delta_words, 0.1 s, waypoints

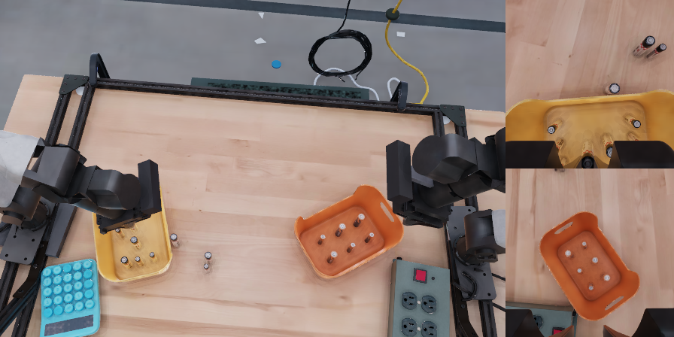R 295 773 293, -45 89 5, 11 0 99, 33. L -233 891 314, 42 91 8, 16 1 -99, 11. Camera 967, 2 90 44, 100 -2 0

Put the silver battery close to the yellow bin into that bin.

R right 0 tipaway 0 close 1 L down 12 away 5 ccw 3 tipright 2 close 11
